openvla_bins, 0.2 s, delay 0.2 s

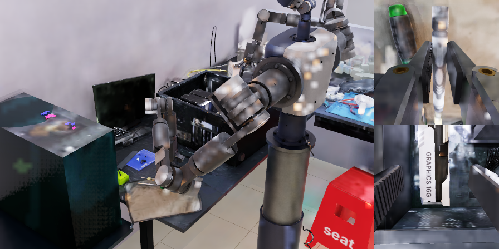R 287 -207 2380, -24 95 19, -77 -31 55, 61. L -63 226 1961, 1 90 44, -30 42 -85, 14. Camera 1222, 0 -88 -48

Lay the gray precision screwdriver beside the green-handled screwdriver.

128 128 128 128 128 128 214 117 149 133 135 122 128 0
